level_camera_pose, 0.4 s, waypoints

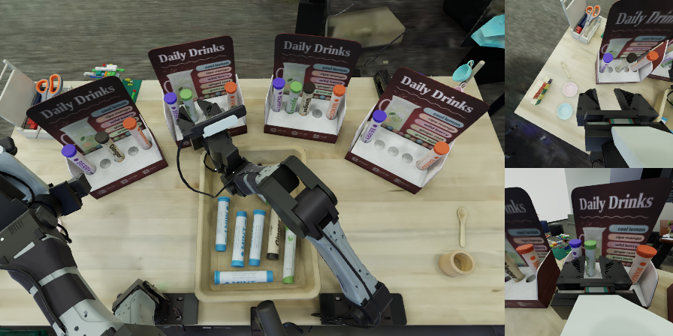R -184 722 536, -49 -4 87, 87 2 49, 38. L -436 642 256, -31 71 63, 90 0 44, 50. Camera 844, -1 90 43, 100 2 0
R454681384451496587587502549038 L391660314469571563590500544050

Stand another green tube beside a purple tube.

R461679374452496588588502548050 L395661315471574561589497545035
